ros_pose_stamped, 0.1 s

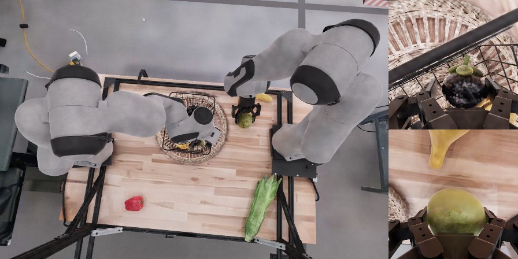R 113 -265 33, -66 -3 -75, 6 -100 -1, 70. L 29 -20 46, -10 6 -99, -84 52 11, 68. Camera -143 2 1130, 20 -1 -98, -4 -100 0
right_pose: {position: {x: 0.1130, y: -0.2650, z: 0.0327}, orientation: {x: 0.935, y: 0.028, z: -0.354, w: 0.005}}
right_gripper: {position: 0.0704}
left_pose: {position: {x: 0.0285, y: -0.0204, z: 0.0459}, orientation: {x: 0.485, y: -0.872, z: -0.048, w: 0.028}}
left_gripper: {position: 0.0675}

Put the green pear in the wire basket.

right_pose: {position: {x: 0.1127, y: -0.2670, z: 0.0464}, orientation: {x: 0.936, y: 0.031, z: -0.349, w: 0.010}}
right_gripper: {position: 0.0304}
left_pose: {position: {x: 0.0281, y: -0.0185, z: 0.0830}, orientation: {x: 0.489, y: -0.871, z: -0.048, w: 0.026}}
left_gripper: {position: 0.0679}
